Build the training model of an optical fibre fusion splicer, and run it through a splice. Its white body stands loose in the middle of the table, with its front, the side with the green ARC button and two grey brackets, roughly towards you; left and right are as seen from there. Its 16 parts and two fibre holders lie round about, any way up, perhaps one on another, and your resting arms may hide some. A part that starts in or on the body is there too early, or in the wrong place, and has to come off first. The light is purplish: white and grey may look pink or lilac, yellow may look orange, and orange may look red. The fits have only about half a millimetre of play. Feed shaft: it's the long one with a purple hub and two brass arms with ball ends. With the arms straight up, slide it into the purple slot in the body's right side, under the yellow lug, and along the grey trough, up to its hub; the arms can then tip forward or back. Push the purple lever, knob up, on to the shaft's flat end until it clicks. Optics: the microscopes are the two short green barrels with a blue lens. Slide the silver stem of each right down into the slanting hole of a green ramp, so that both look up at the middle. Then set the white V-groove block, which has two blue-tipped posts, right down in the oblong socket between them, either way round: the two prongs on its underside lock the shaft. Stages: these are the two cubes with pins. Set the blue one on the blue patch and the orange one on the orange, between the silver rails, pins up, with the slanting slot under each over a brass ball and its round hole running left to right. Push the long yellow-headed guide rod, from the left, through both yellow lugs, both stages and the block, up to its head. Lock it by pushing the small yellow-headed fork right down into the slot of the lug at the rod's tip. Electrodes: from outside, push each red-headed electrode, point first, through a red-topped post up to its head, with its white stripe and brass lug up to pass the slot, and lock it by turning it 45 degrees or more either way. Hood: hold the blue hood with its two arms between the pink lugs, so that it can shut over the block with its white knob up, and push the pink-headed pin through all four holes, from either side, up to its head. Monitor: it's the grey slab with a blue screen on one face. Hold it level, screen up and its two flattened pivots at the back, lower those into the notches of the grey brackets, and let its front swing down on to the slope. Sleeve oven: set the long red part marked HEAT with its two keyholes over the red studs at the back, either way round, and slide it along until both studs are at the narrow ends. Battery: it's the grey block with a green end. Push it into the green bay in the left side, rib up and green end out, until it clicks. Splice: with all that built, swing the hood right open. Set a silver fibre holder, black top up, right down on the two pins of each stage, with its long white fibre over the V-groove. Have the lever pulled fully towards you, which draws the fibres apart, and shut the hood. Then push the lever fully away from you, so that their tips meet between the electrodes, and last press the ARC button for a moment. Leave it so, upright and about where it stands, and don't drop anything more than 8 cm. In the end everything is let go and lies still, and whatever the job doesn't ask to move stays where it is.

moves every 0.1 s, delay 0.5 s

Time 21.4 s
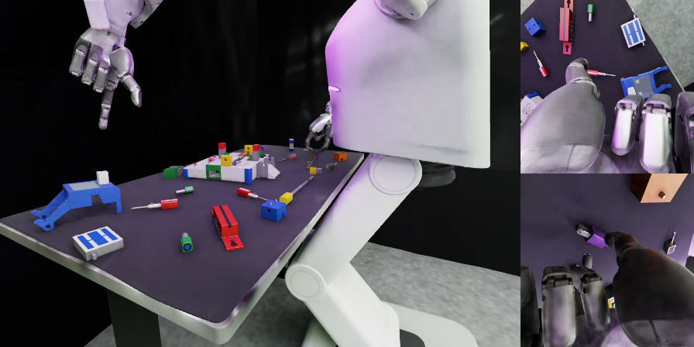C515 R562553539493597477594499467033e614432540 L427505383523581446413542525095e497420361

R500503500e508506501
R501503500
R500504500
R500504500
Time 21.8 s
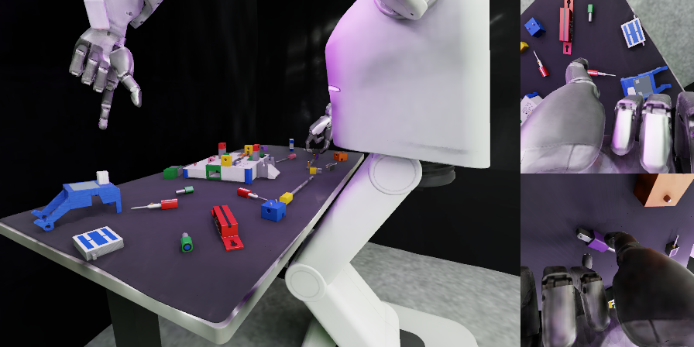C515 R562555538493597477594499467033e614434540 L427505383523581446413542525095e497420361

R500503500
R500503500
R500503500
R500503500e505505500
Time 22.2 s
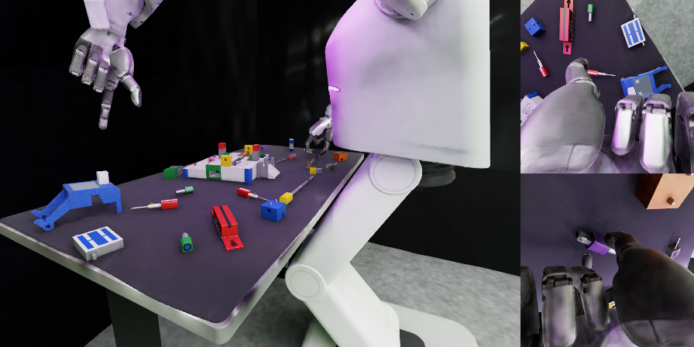C515 R562557538493597477594499467033e615436540 L427505383523581446413542525095e497420361

R500503500e506505500
R501504500
R500504499
R500504499
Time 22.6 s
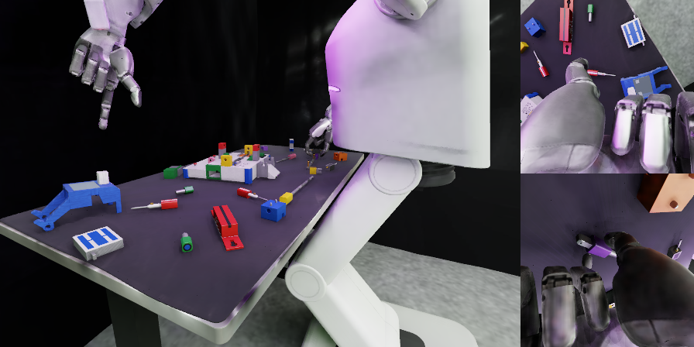C515 R562558538493597477594499467033e615437540 L427505383523581446413542525095e497420361

R500503500
hold
hold
hold
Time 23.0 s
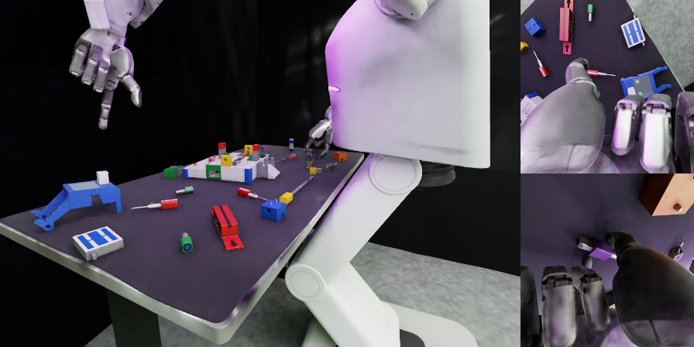C515 R561559538493597477594499467033e616438541 L427505383523581446413542525095e497420361

hold
R500500500501500500475
R500500500501500500475
R499500501500500500492
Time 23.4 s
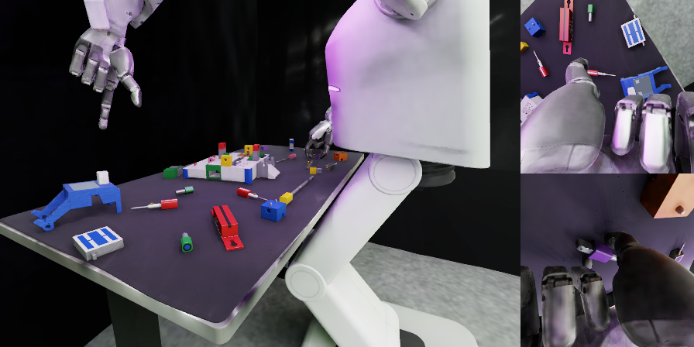C515 R561560538493597477594499467033e615439541 L427505383523581446413542525095e497420361

R500500501500500500492
R500500500500500500492
R500494500
R500488500
R499492500
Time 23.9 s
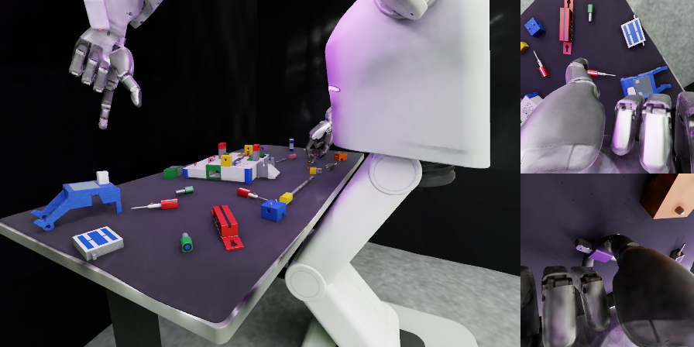C515 R561560538493597477594499467018e615439541 L427505383523581446413542525095e497420361

R499491500
R500488500
R499486501
R499487501
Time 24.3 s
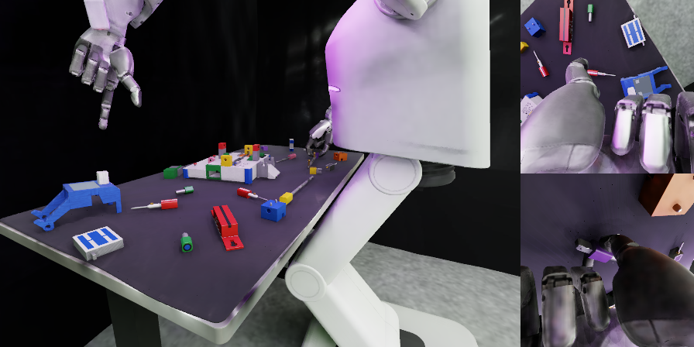C515 R562557538493597477594499467018e616437540 L427505383523581446413542525095e497420361

R499492500
R500498500
hold
hold
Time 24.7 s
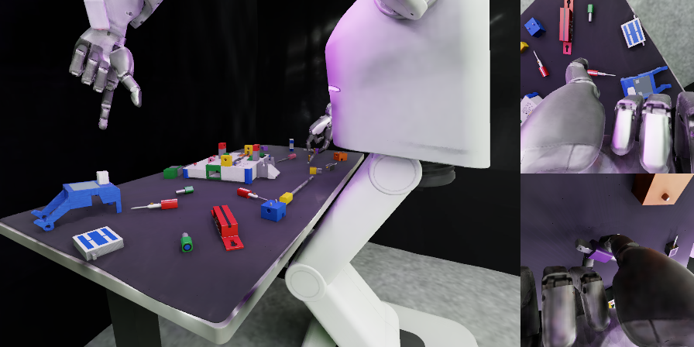C515 R562553538493597477594499467018e619434540 L427505383523581446413542525095e497420361

L498502513502502501500e498502505
L493509550507508504500e494508520
L495519598514514506500e490517539
L509531639521518504500e489529554
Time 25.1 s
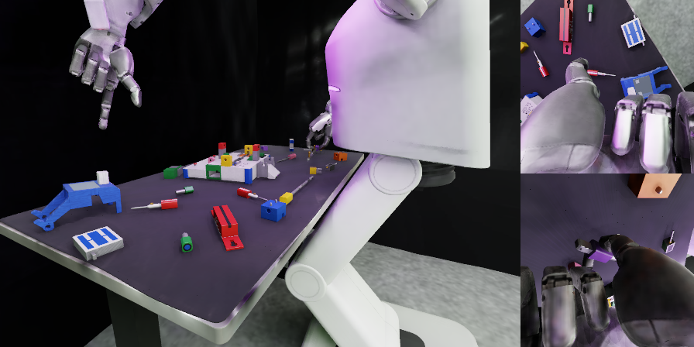C515 R561551538493597477594499467018e620432539 L427505383523581446413542525095e496421363

L533540666527518501500e493541563
L528526599516510499500e498526538
L543525596518508496500e503529536
L569529636529508492500e508544549
L554522586518505493500e507530533
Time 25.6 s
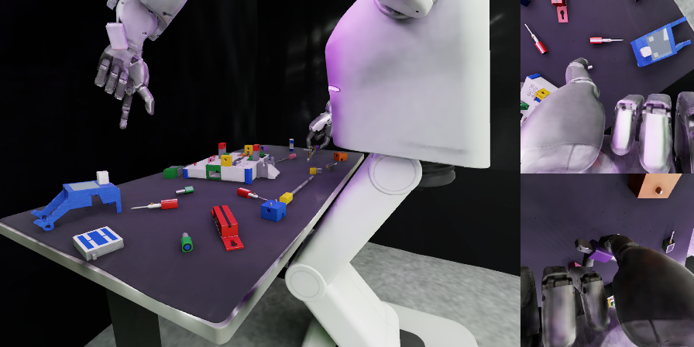C515 R561551538493597477594499467018e620432539 L425512423508592462417528548095e494427375

L547513566515501493500e509526525
L557511578520499490500e513532529
L549510555514500490500e512524522
L516504519505500496500e505509508
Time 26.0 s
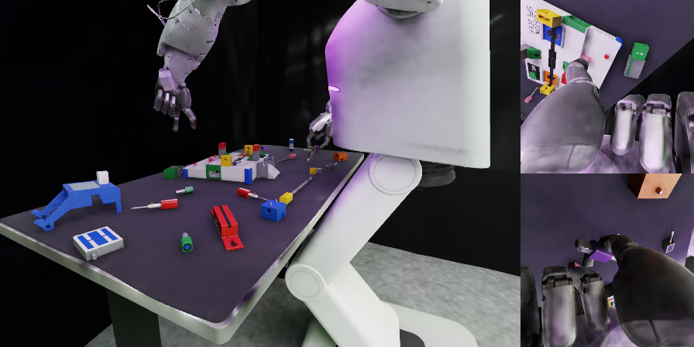C515 R561551538493597477594499467018e620432539 L446525477511599496427511567095e494441394

L503501503
L500499500
hold
hold
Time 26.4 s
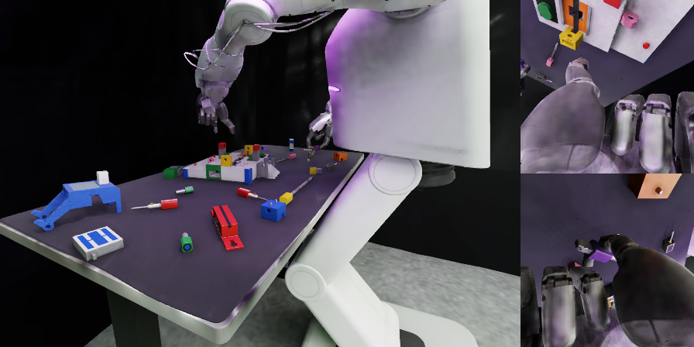C515 R561551538493597477594499467018e620432539 L466530504523596518428504569095e497453405

R494499506501499500490e496500500
R480498520503495500490e486503501
R462495531505490500490e474507502
R448493532504489500490e467512502
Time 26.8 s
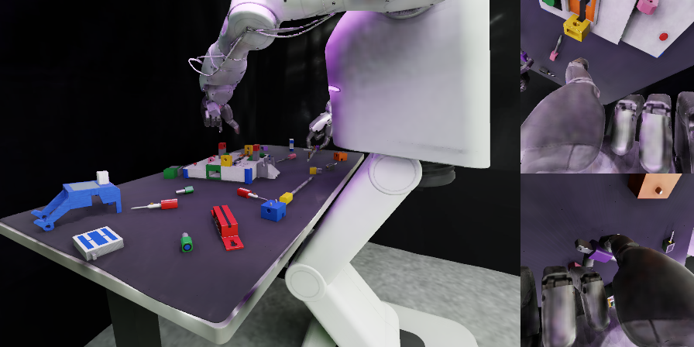C515 R561551538493597477594499467018e619432540 L467530505523595519428504569095e498454407

R442492523502490501490e466516501
R450494511500492502490e472516499
R467496503499495502490e482512499
R488499500e493505499
hold
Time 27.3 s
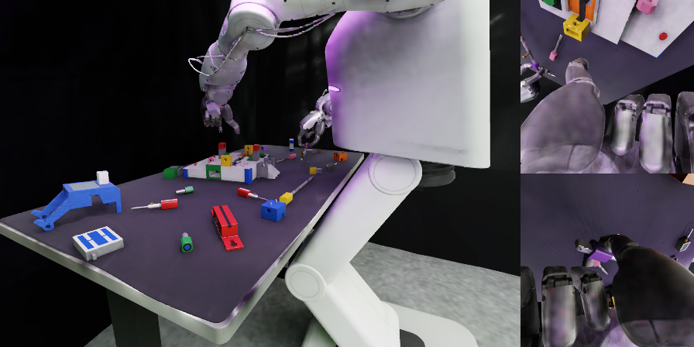C515 R546549550495598482598501478018e611435540 L467530505523595519428504569095e498454407

hold
hold
hold
R494501502e496503500
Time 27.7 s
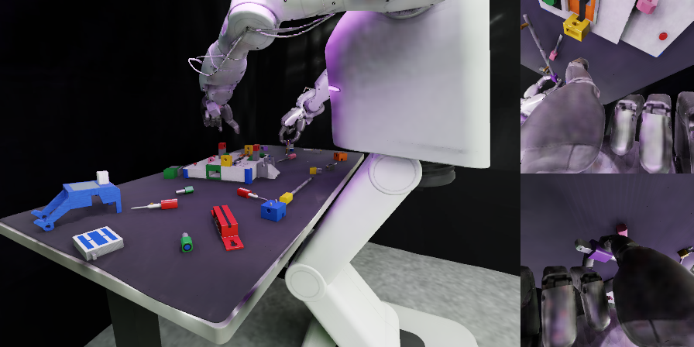C515 R532547552494598481599504486018e603440540 L467530505523595519428504569095e498454407

R478503507500502499490e486511498
R461506508499505498490e477521496
R452510504497507499490e472530493
R455513498494508500490e474534491
R465514494493508499490e479531490
R480511494495506499490e487521493
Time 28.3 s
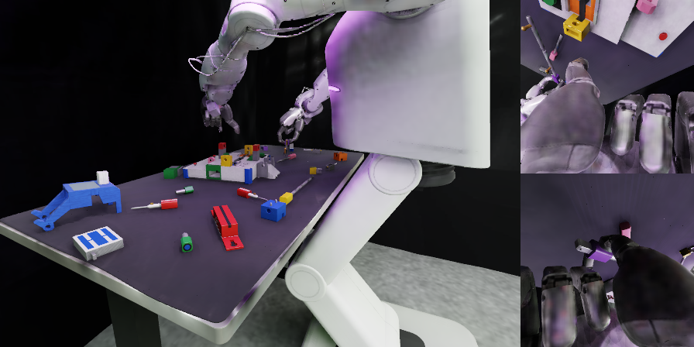C515 R527547554494598482599503484018e599443539 L467530505523595519428504569095e498454407

R492505497498502500490e496508497
hold
hold
hold
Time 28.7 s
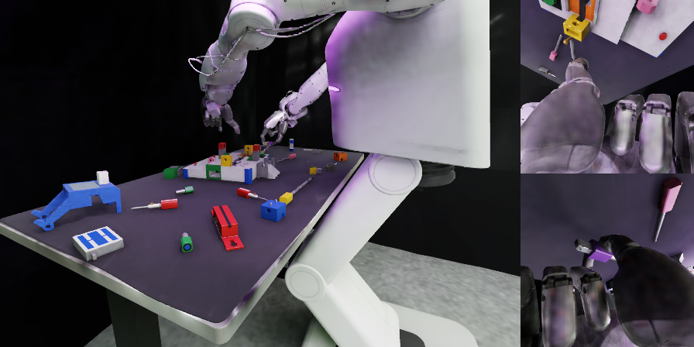C515 R508551555493597475596500473018e590453537 L467530505523595519428504569095e498454407

hold
R500500498
R500500497
R499499498500501500490
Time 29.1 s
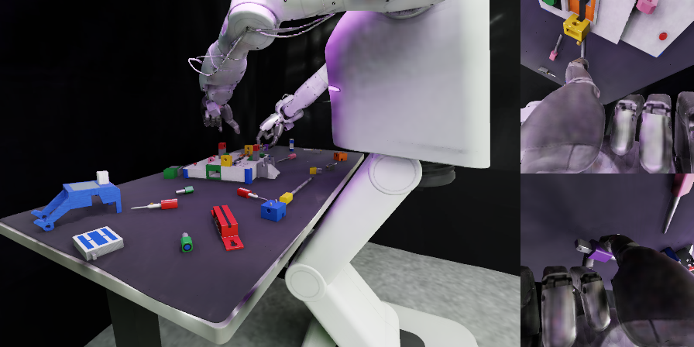C515 R506552554492596474596500471018e588457535 L467530505523595519428504569095e498454407

R499499498
R499500498
R500500498499501500490
R500500498
R499500498
hold
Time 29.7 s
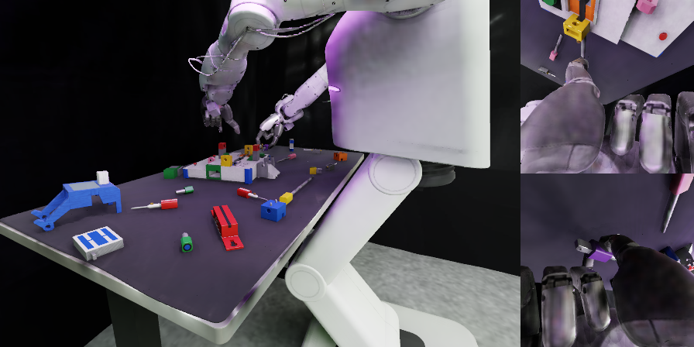C515 R506552552492596474596500471018e588457535 L467530505523595519428504569095e498454407

hold
hold
hold
R499499500
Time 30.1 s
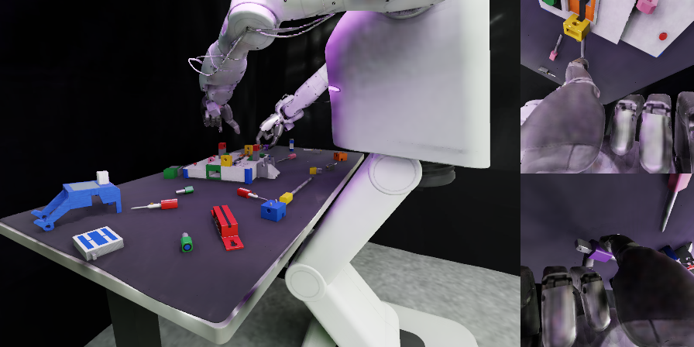C515 R506553551492596473595499470018e588456535 L467530505523595519428504569095e498454407

R498499500
R499499499
R499500497
R499500498
R499500498
R499500497
R499500497
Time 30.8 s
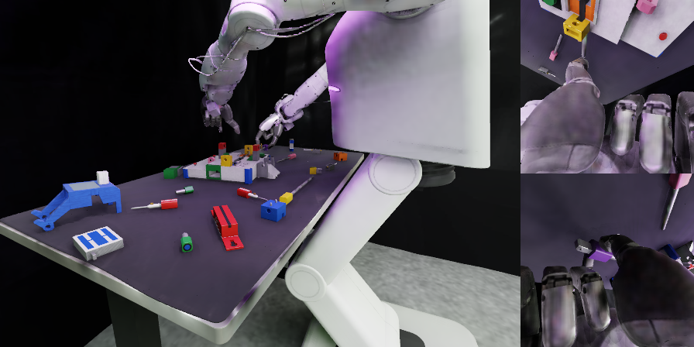C515 R506552551492596473595500470018e588456535 L467530505523595519428504569095e498454407

R499500498
R499500498
R499500498
hold
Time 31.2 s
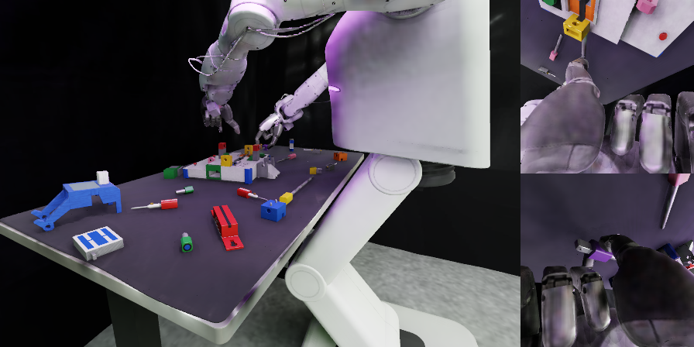C515 R505552550492596473595499470018e588456535 L467530505523595519428504569095e498454407

hold
hold
hold
R500501499
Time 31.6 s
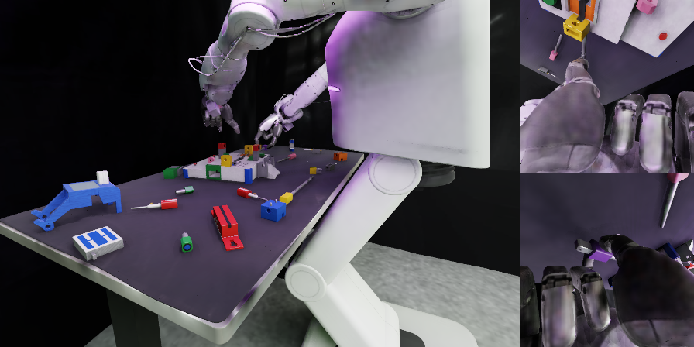C515 R505552549492596473595499470018e588456535 L467530505523595519428504569095e498454407

R500502499
R500503498
R500503498
R500502497
R500501497
R500500497
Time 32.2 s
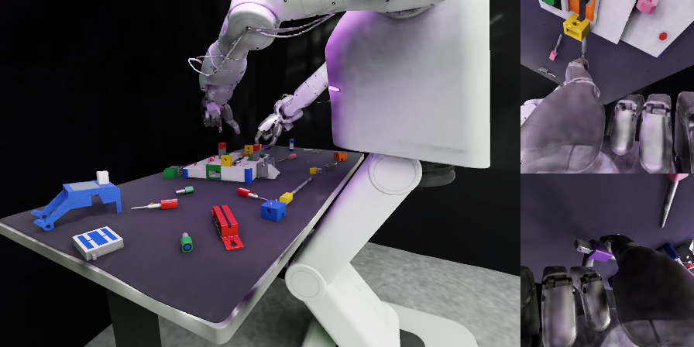C515 R505553549492596473595499470018e588456535 L467530505523595519428504569095e498454407

R499500497
R499500497
R499500497
R500500497
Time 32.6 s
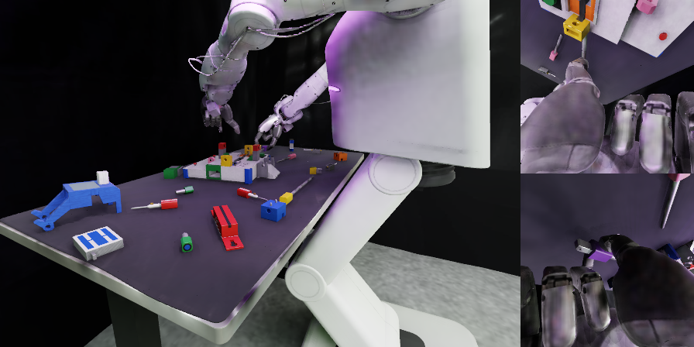C515 R505553548492596473595499470018e588456535 L467530505523595519428504569095e498454407

R500501497
R499501497
R499500498
hold
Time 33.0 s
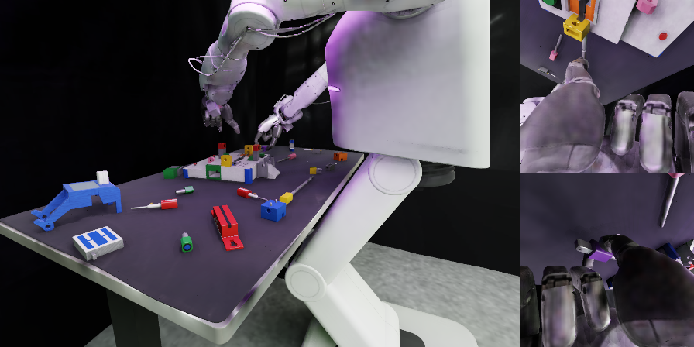C515 R504553547492596473595500470018e588456535 L467530505523595519428504569095e498454407

hold
hold
hold
R500500498501501500490
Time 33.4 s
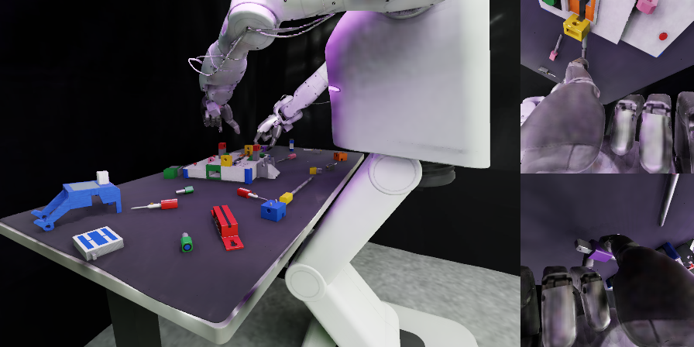C515 R504553545492596473595500470018e588455535 L467530505523595519428504569095e498454407

R500500495
R498500492
R496500488
R495500487
R496500488
R497500491
R497500492
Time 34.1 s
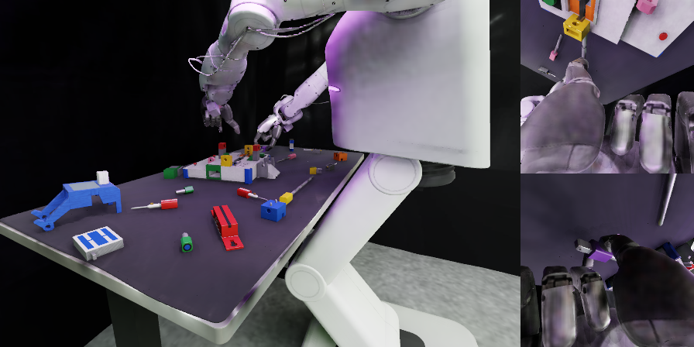C515 R504553543492596474595500469018e588455535 L467530505523595519428504569095e498454407

R497500491
R497500492
R498500493
R498500493
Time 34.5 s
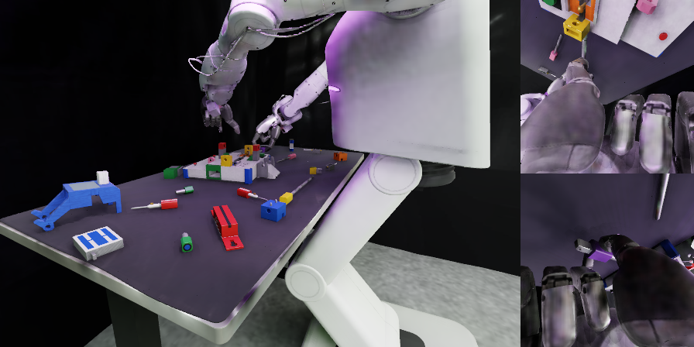C515 R502553538492596474595500469018e587454535 L467530505523595519428504569095e498454407

R498499494
R498499495
R498500496
R498500495
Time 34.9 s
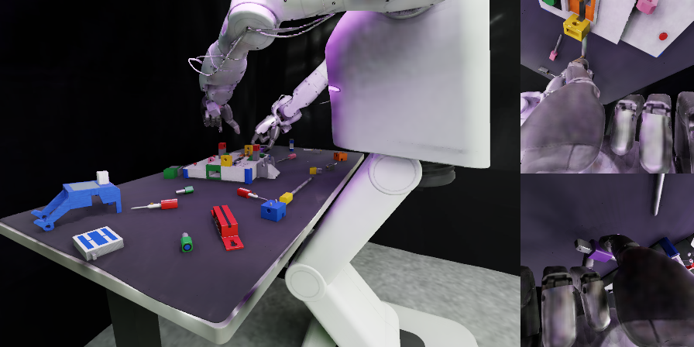C515 R501554535492596474595500469018e587454535 L467530505523595519428504569095e498454407

R499500497
R499500498
R499500497
R499500497
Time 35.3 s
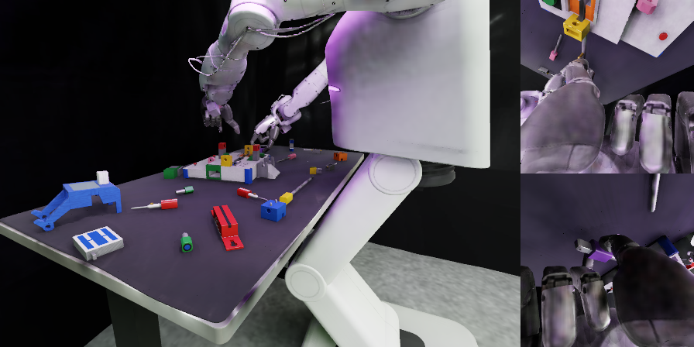C515 R500553533492596474595500469018e587453535 L467530505523595519428504569095e498454407

R499500497
R499500497
R499500497
R499500497
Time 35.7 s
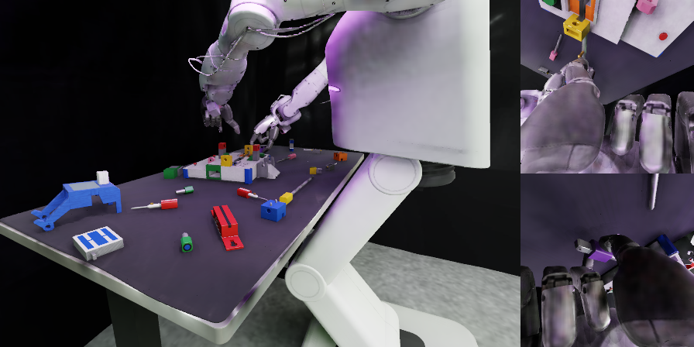C515 R500553531492596474595500469018e586453535 L467530505523595519428504569095e498454407

R499500496
R499500496
R499500497
R499500497
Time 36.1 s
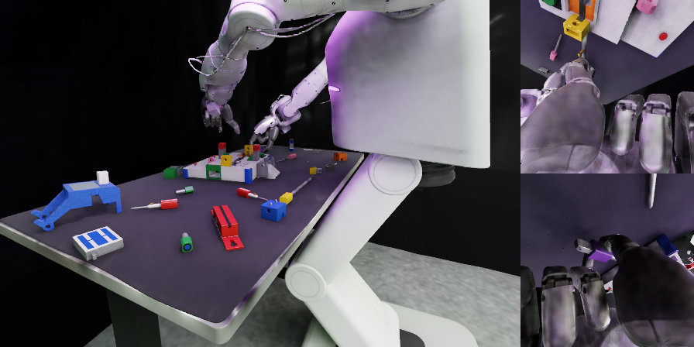C515 R500554530492596474595500469018e586453535 L467530505523595519428504569095e498454407

R499500497
R499499498
hold
hold
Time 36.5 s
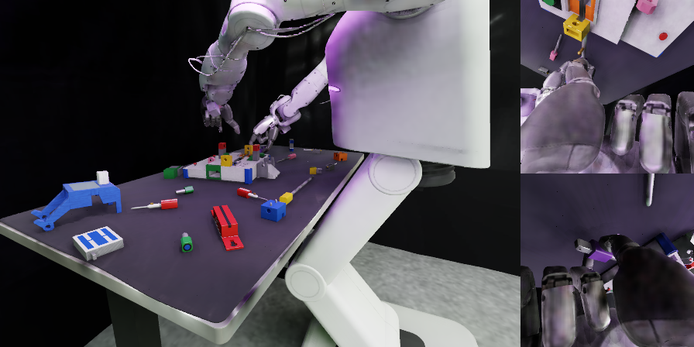C515 R499554529492596474595500469018e586453535 L467530505523595519428504569095e498454407

hold
hold
R499501498
R498501496500501501490
